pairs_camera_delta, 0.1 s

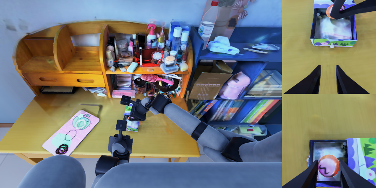R -51 118 724, -57 52 64, 14 -70 70, 32. L -78 209 676, 11 -9 99, 99 9 -10, 24. Base. Camera 675, 0 -70 -71

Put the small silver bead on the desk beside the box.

R: position x=-6 y=+1 z=+3 grip=-4 | L: position x=+0 y=+0 z=+0 rotation rx=+0.0 ry=+0.0 rz=+0.1 grip=+1 | base forward=+0 left=+0 turn_left=+0.0
